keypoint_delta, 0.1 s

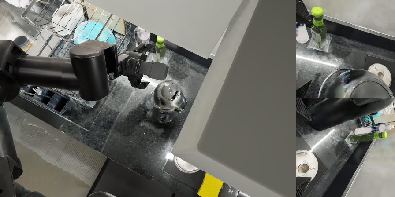R 259 829 137, -34 59 74, 92 4 39, 103. L 11 766 318, 40 87 30, -21 40 -89, 103. Camera 1012, 0 97 25, 100 0 0

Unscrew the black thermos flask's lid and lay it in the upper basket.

R487503509490499486482498504 L517478508473503485507515479
